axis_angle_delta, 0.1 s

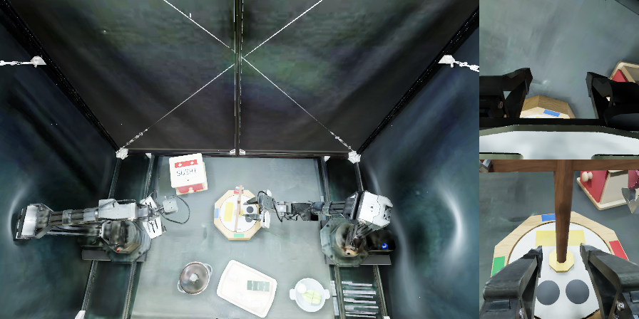R 112 -37 120, 10 92 -38, 99 -10 1, 41. L 43 296 178, 9 -20 -98, 91 41 0, 64. Camera -206 -10 1247, 44 0 -90, 2 -100 1

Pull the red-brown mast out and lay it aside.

right position: 0.1 1.3 -0.2; rotation: 1.00 0.01 -0.01 0.8; gripper: 4.0
left position: 0.0 0.0 0.0
